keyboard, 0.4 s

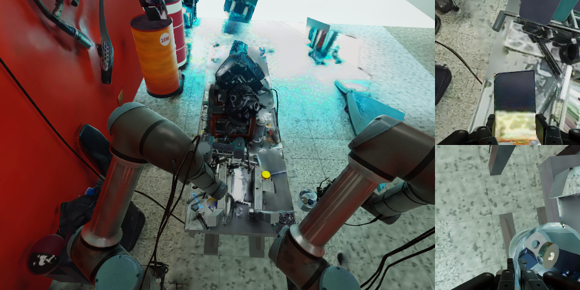R 552 1062 536, -23 97 3, -95 -23 22, 8. L -55 1048 675, -5 97 22, 98 0 22, 53. Camera 1123, 2 76 64, 100 -2 0

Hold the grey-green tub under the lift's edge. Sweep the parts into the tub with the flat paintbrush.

R> a17 r14 w2 x8 L> x39
